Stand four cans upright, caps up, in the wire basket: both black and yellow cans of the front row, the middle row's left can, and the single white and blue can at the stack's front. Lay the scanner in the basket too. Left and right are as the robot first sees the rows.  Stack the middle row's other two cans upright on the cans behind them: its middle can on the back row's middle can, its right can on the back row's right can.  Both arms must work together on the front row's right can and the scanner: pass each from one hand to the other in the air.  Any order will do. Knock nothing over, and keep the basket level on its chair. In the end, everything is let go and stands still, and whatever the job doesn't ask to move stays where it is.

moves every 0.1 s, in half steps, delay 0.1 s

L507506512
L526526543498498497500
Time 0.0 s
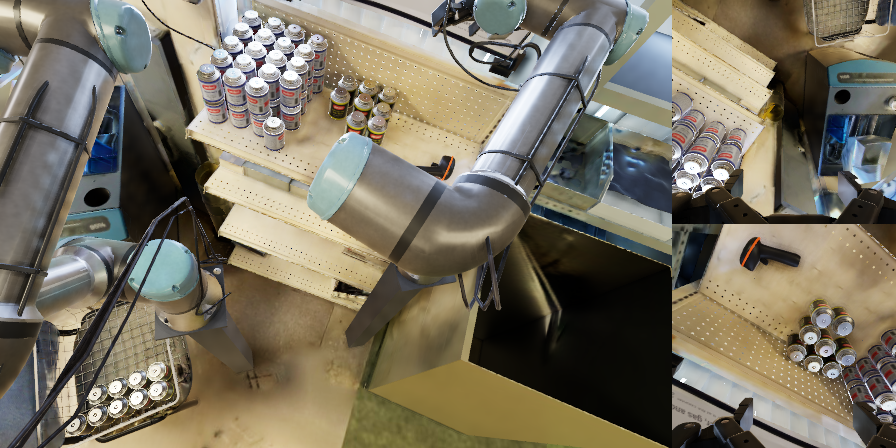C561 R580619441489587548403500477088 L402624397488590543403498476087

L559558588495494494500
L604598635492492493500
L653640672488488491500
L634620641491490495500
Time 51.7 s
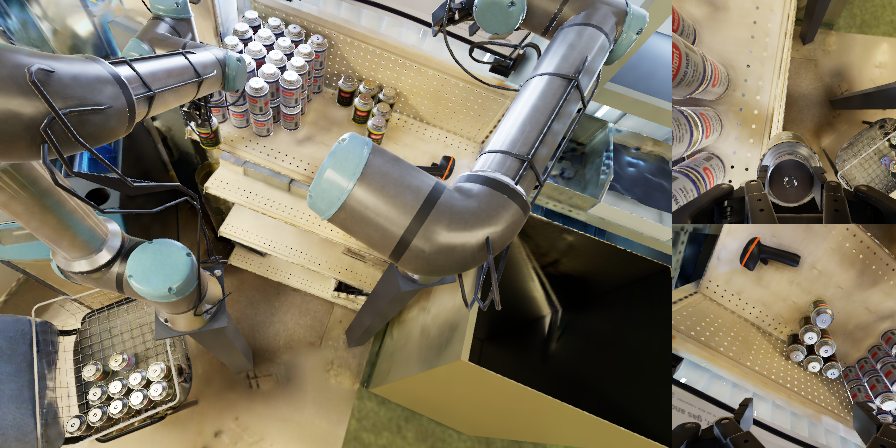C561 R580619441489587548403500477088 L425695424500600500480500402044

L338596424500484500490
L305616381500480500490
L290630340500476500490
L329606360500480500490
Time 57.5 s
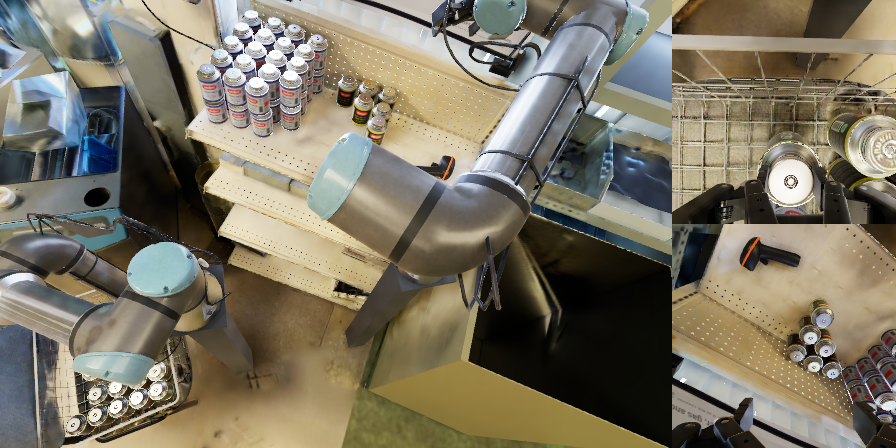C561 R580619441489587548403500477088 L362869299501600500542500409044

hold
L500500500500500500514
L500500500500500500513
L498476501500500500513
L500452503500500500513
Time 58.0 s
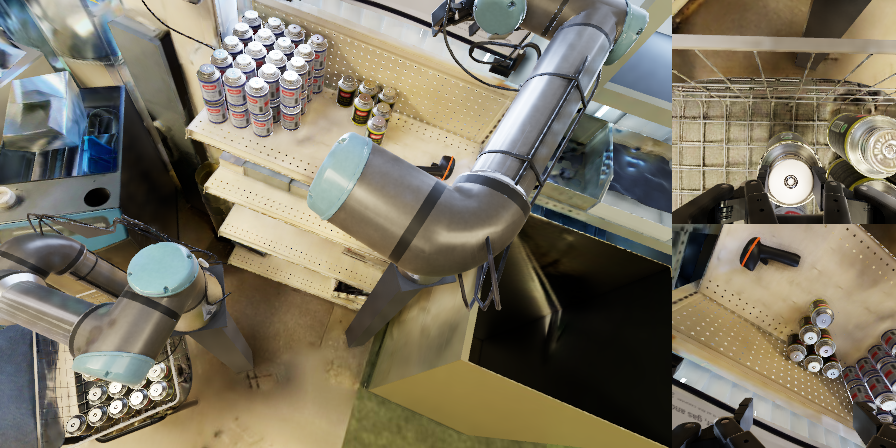C561 R580619441489587548403500477088 L362869299501600500542500409044

L497408512500500500513
L495372522
L491346537501518502500
L491330550501534502500
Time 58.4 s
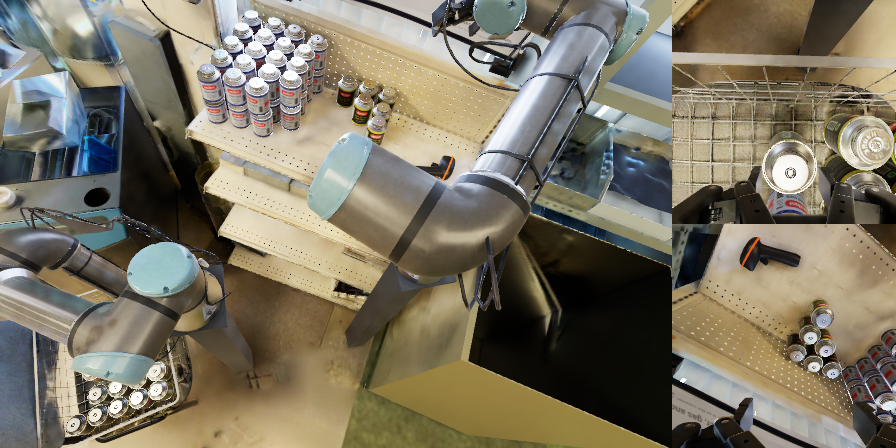C561 R580619441489587548403500477088 L362860300501600500542500409057

L492366542500534500500
L492366555500544500500
L491364563500550500500
L491356579500558500500
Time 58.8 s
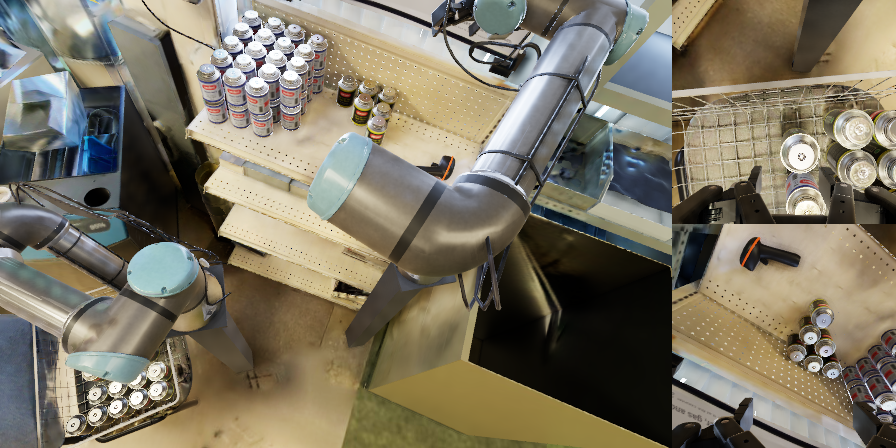C561 R580619441489587548403500477088 L361841306500600500526500404057

L491346591500562500500
L493380575500550500500
L495380581500550500500
L495380588500554500500
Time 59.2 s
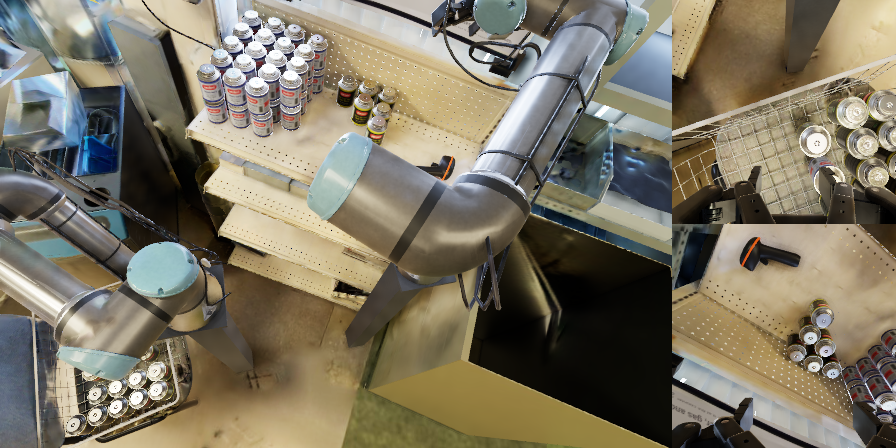C561 R580619441489587548403500477088 L360824316500600500503500400057

L498372601500558500500
L501364614500564500500
L510360622500566500500
L509394595500552500500
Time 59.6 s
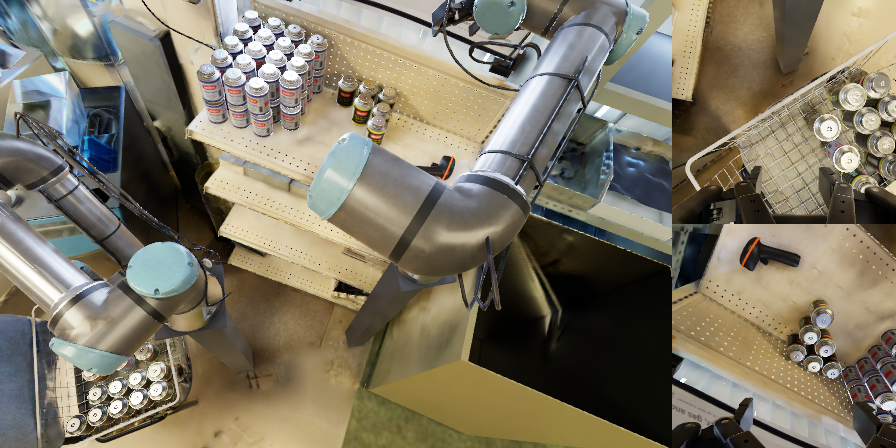C561 R580619441489587548403500477088 L359809328500600500479500402057

L514394598500552500500
L521392601500554500500
L530384612500560500500
L540374619500564500500
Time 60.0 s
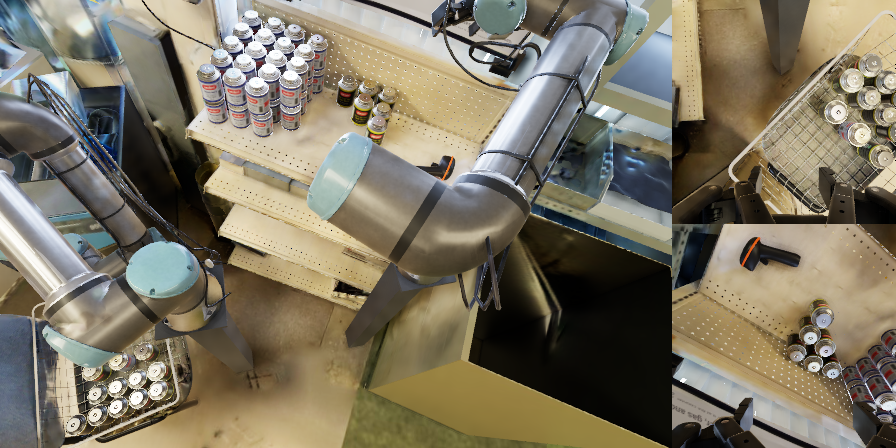C561 R580619441489587548403500477088 L361796341500600500457500410057

L549370624500566500500
L541400595500552500500
L547400592500552500500
L555398592500554500500
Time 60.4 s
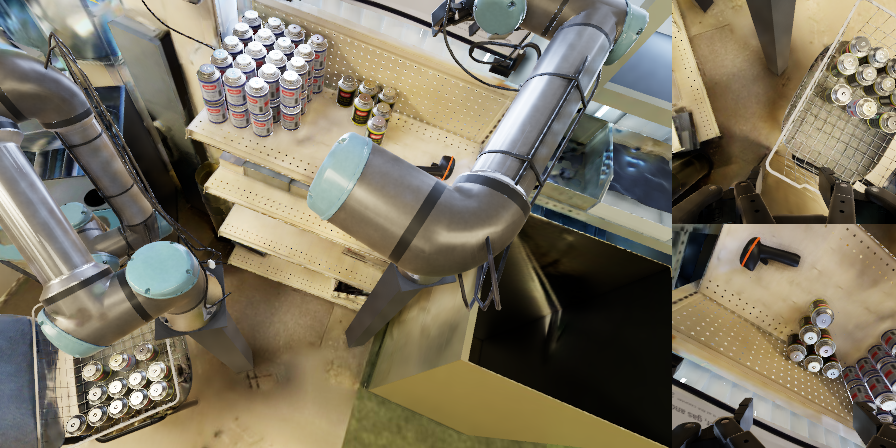C561 R580619441489587548403500477088 L365784353500600500438500422057

L565388599500560500500
L576378606500564500500
L584372607500566500500
L568402579500552500500
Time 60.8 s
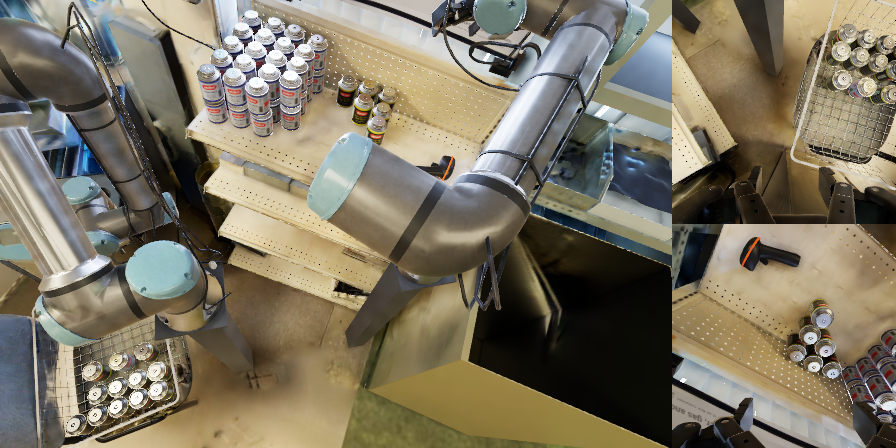C561 R580619441489587548403500477088 L372771365500600500421500438057

L572400578500552500500
L578398573500554500500
L589388580500560500500
L600378582500564500500
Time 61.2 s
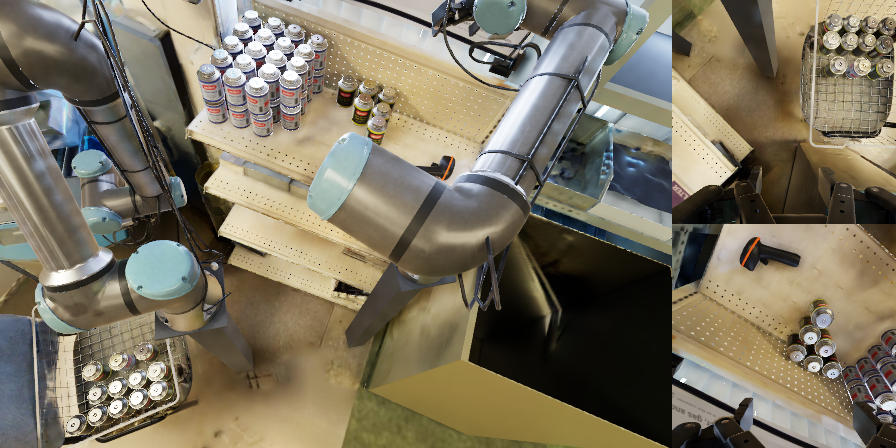C561 R580619441489587548403500477088 L382756376500600500408500461057

L607374584500566500500
L584402561500552500500
L587400562500552500500
L593398559500554500500
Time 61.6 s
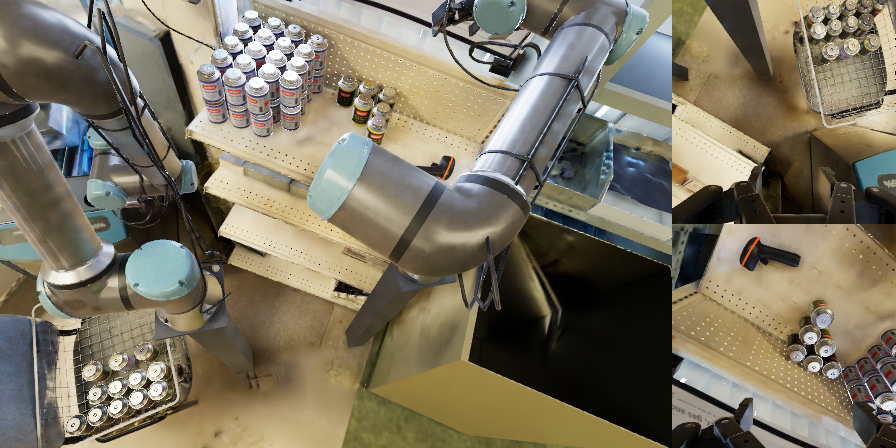C561 R580619441489587548403500477088 L394743385500600500401500485057

L602386562500560500500
L613378566500564500500
L590404549500550500500
L594402548500552500500
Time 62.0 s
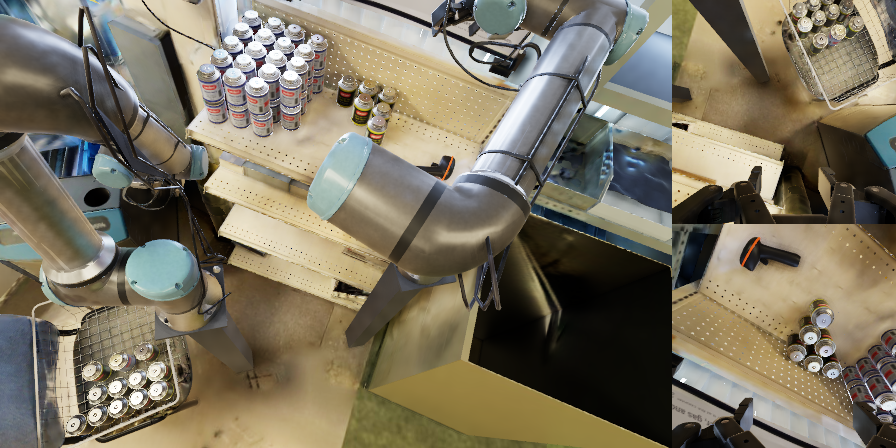C561 R580619441489587548403500477088 L405730393500600500400500509057

L598398547500552500500
L607390548500558500500
L614384550500560500500
L588410537500548500500
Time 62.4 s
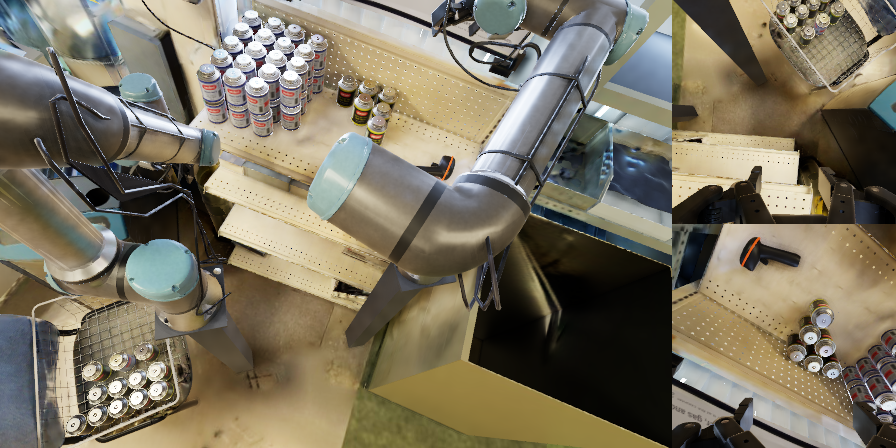C561 R580619441489587548403500477088 L417718399500600499405500531057

L563436524500532500500
L536462513500518500500
L519480505500510500500
L510490503
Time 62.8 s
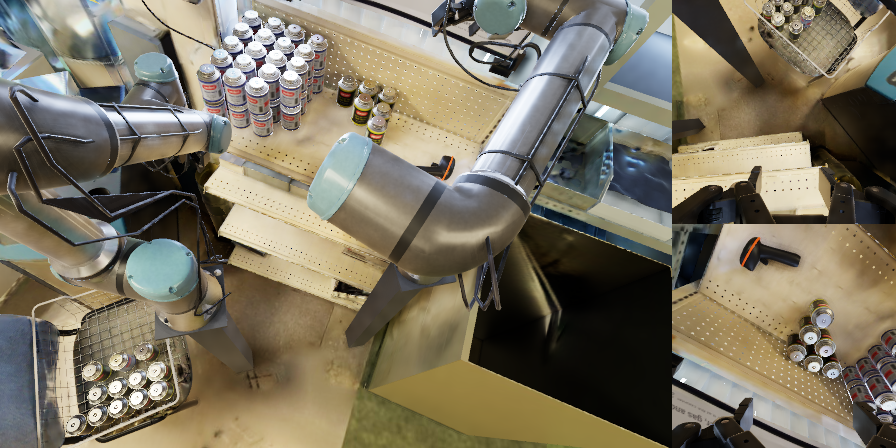C561 R580619441489587548403500477088 L424711401500600499410500543057

L506494501
L503498500
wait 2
R501506504
R504522515496506501500
R506548533491512505500
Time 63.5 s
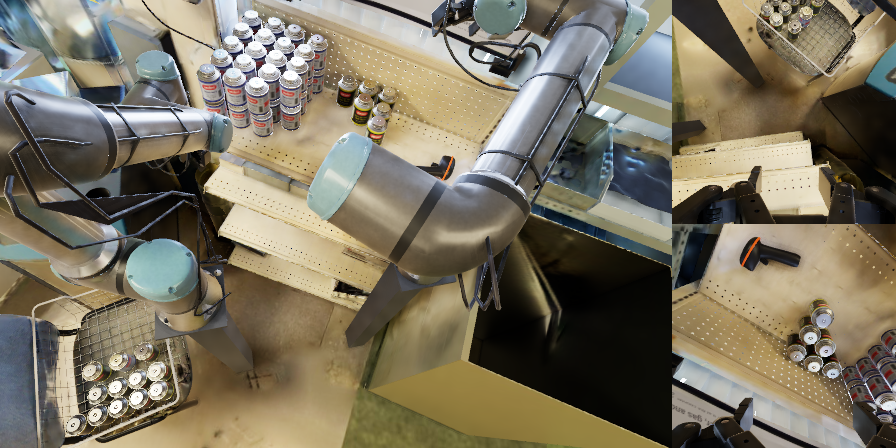C561 R581620442489587548403500478088 L425710402500600499410500544057

R508580552485520507500
R503614572481528508500
R496646585477534506500
R482676593474540505500
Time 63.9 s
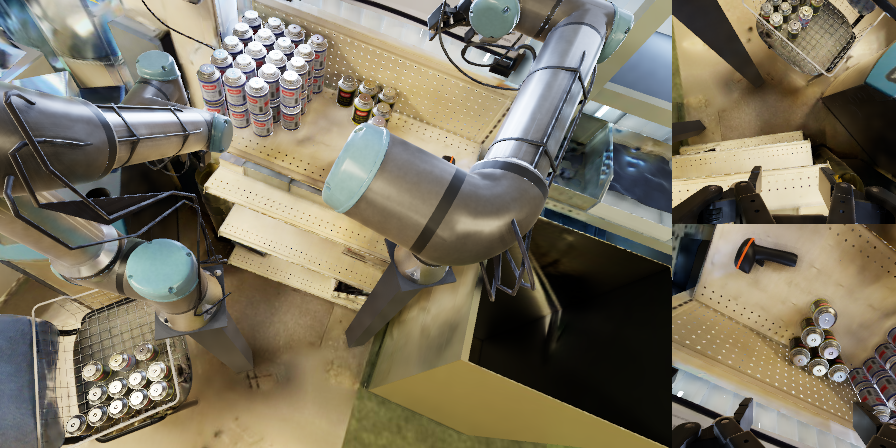C561 R581630448490590543401496487088 L425710402500600499410500544057

R467700594474544503500
R451716590476548501500
R435726576479550499500
R423726561482550496500
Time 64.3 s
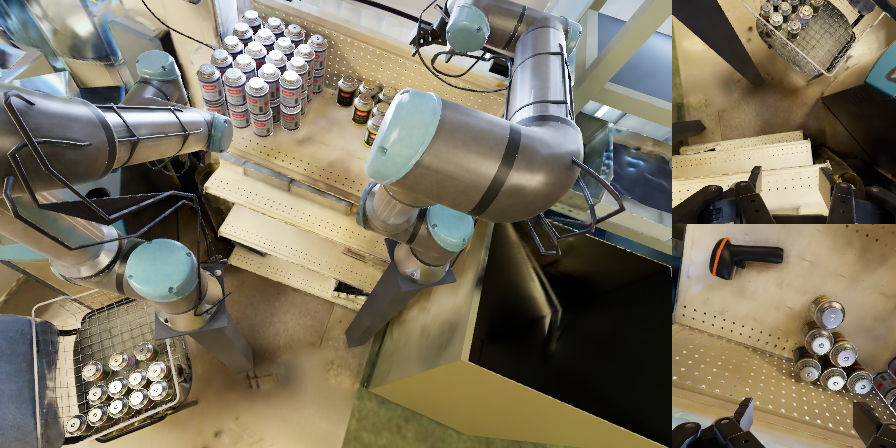C561 R579650459495593536400494503088 L425710402500600499410500544057

R417718543485550494500
R416702526489546493500
R423676512494540492500
R434646501497532492500
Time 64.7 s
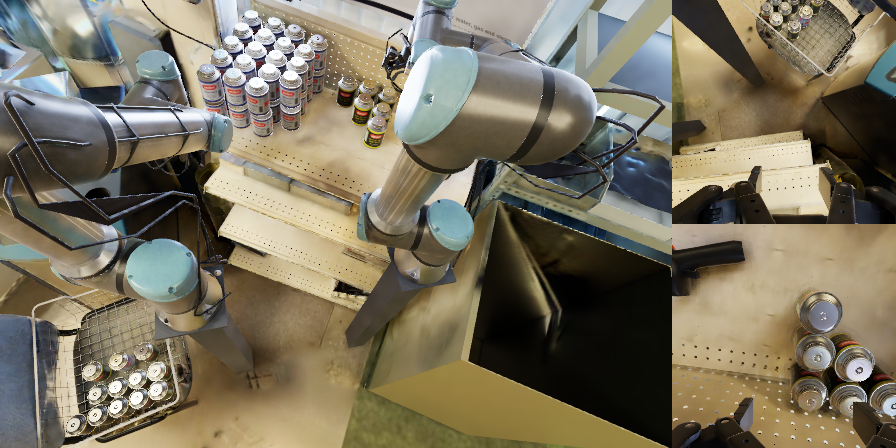C561 R568679465505596529403497526088 L425710402500600499410500544057

R451606496498524494500
R468570495499516496500
R482540496499510498500
R490522497
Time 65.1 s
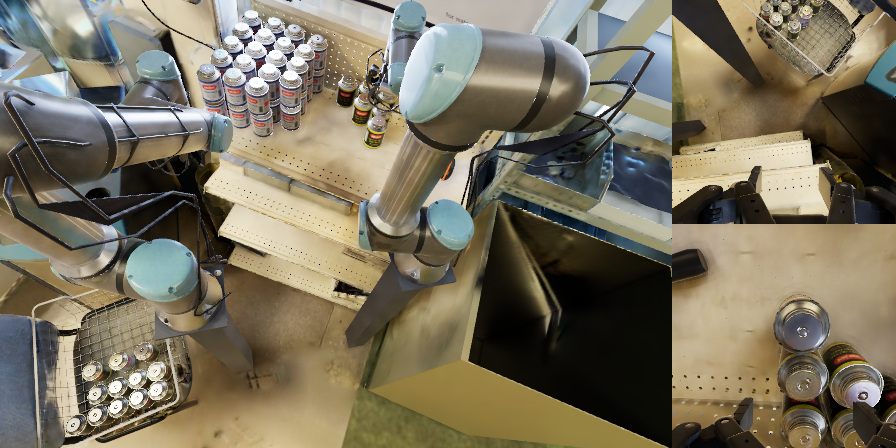C561 R563690465510596528406499535088 L425710402500600499410500544057

R496512498
R499506498
R499504498
hold
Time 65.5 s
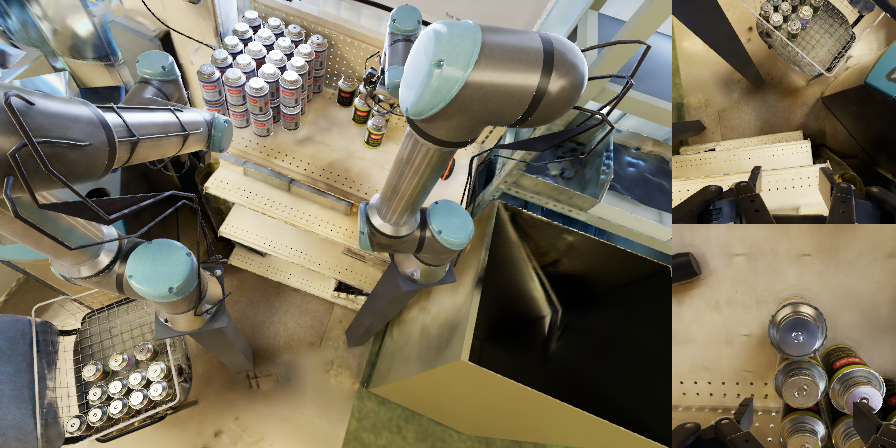C561 R562692465510596527407500536088 L425710402500600499410500544057

hold
hold
R500512503500500500470
R499524506500500500470
R502534509500500500470
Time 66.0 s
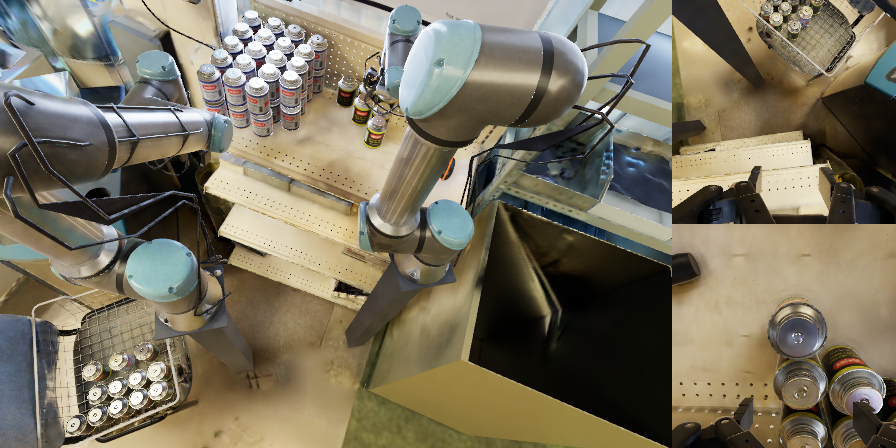C561 R562693465510596527407500536088 L425710402500600499410500544057

R501542512
R501544512500500500480
R503542510500500500494
R503540510
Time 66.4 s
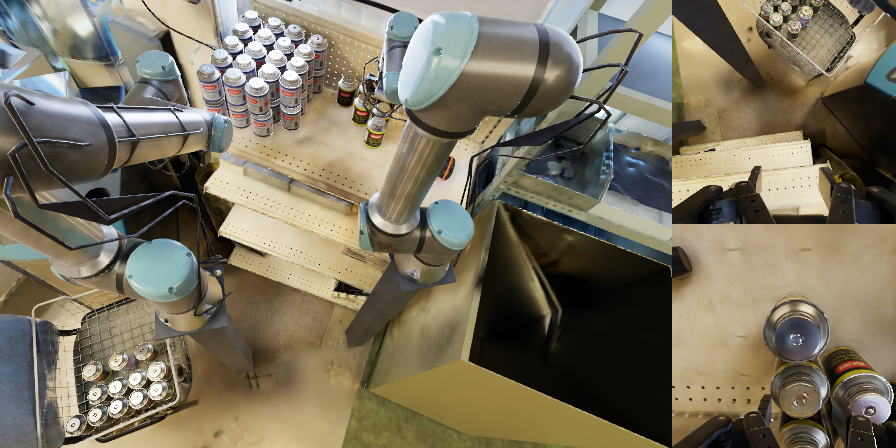C561 R562698466510596527407500536058 L425710402500600499410500544057

R503530508
R505522506
R504514505500498500494
R502506503500498500494
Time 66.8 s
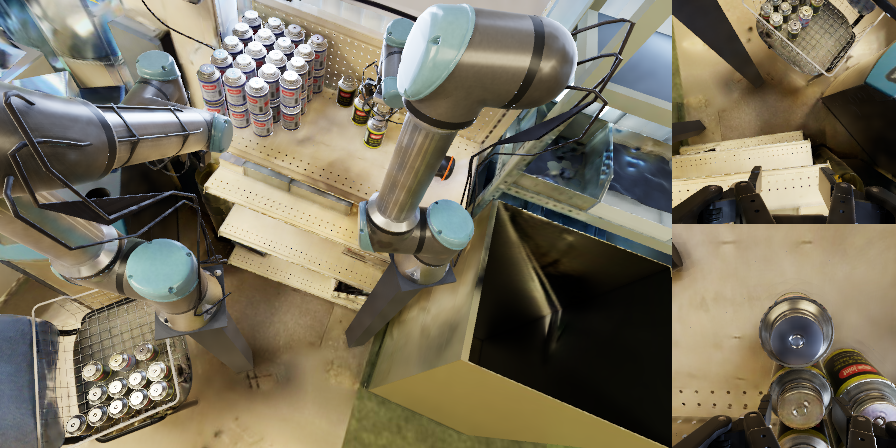C561 R562701467510596527407500536058 L425710402500600499410500544057

R501504502500500500491
R501502502500500500491
R500500500500500500467
R500500500500500500469
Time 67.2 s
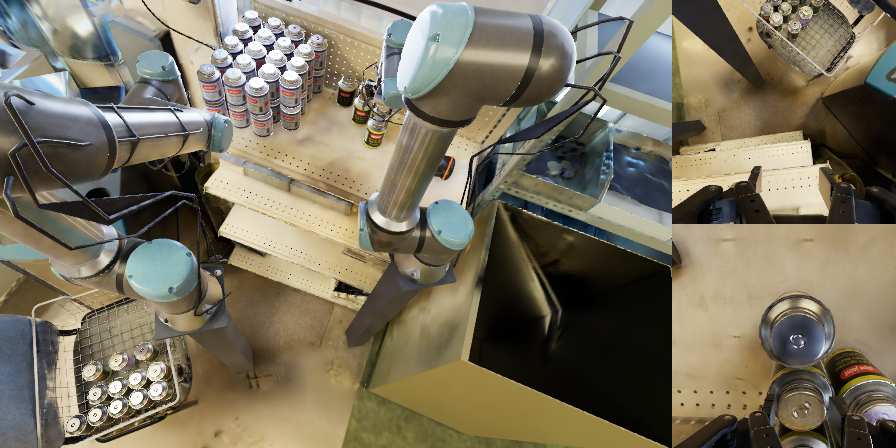C561 R562702467510596527407500536051 L425710402500600499410500544057

R500500500500500500471
R500500500500500500472
R501478502500500500478
R501456502500500500478
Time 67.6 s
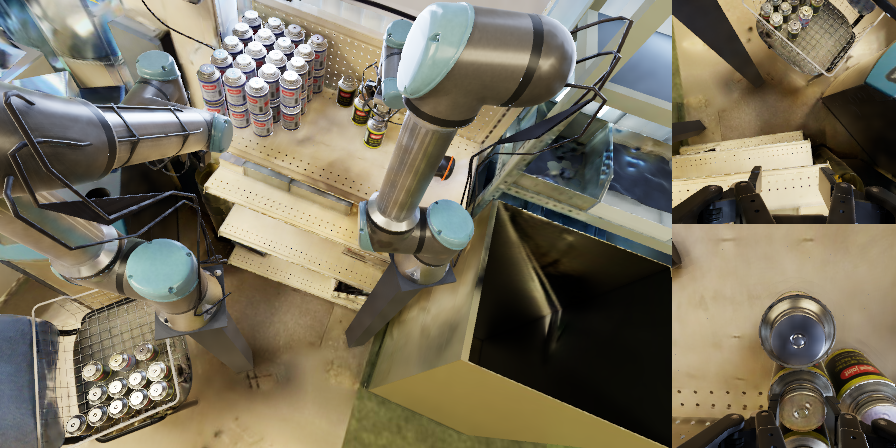C561 R562702467510596527407500536043 L425710402500600499410500544057

R502416503500500500478
R502380506
R504360505
R504348505
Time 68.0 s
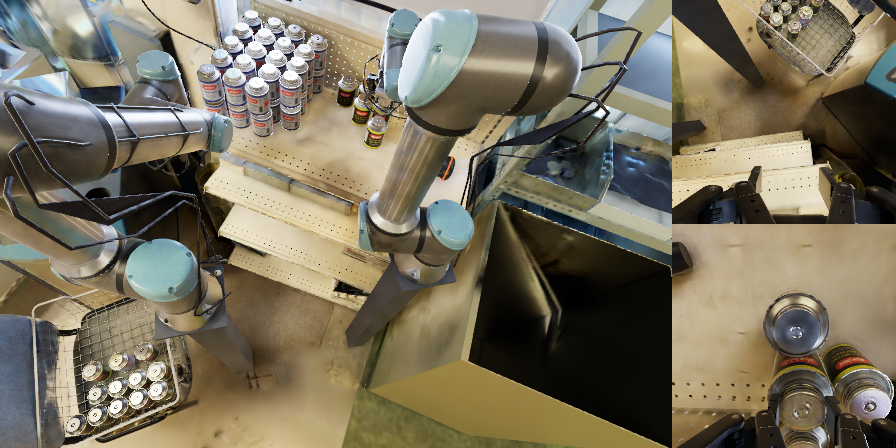C561 R562694467510596527407500536043 L425710402500600499410500544057

R502358503
R501370502
R513380539
R524386575
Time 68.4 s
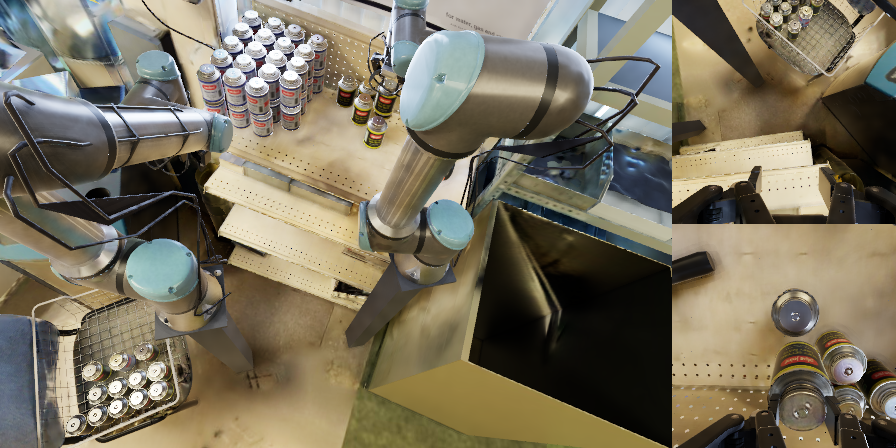C561 R563676468510596527407500536043 L425710402500600499410500544057

R534388611
R540390631
R533416606
R524442575
